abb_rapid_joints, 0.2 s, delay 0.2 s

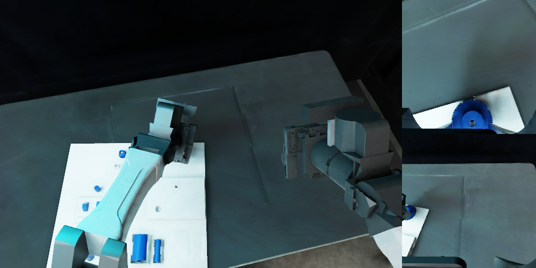R joints -1 73 70 -41 -1 0, 335 -253 218, 72 0 -69, -1 -100 -1, 73. L joints -28 133 107 -31 0 0, 482 -1 29, 49 -26 -83, -47 -88 0, 52. Camera 145 9 794, 44 -11 -89, -22 -98 1
T_ROB_R: MoveAbsJ [-0.9,72.6,70.4,-41.3,-0.6,0.1], vmax, fine, tool0;
T_ROB_R: g_MoveTo 73.1;
T_ROB_L: MoveAbsJ [-27.7,132.7,106.7,-30.6,0.1,0.2], vmax, fine, tool0;
T_ROB_L: g_MoveTo 52.0;

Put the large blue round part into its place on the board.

T_ROB_L: MoveAbsJ [-28.1,133.5,108.0,-30.7,-0.1,-0.3], vmax, fine, tool0;
T_ROB_L: g_MoveTo 51.6;
